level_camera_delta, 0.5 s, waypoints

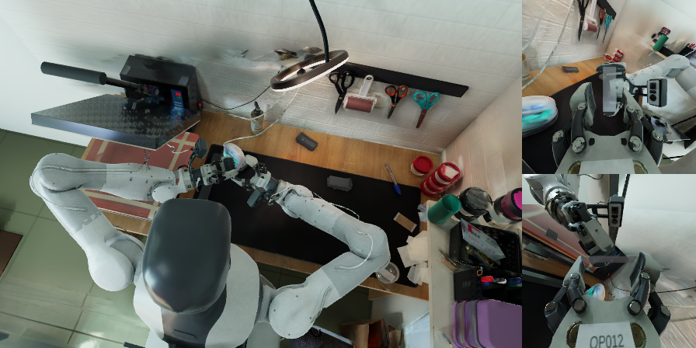R -78 1000 493, -86 -37 36, 51 -69 52, 84. L -91 995 491, 96 -2 27, 24 -46 -86, 47. Camera 1234, 0 91 42, 100 0 0

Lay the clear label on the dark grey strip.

R500500501500500500494 L506503499500500500470
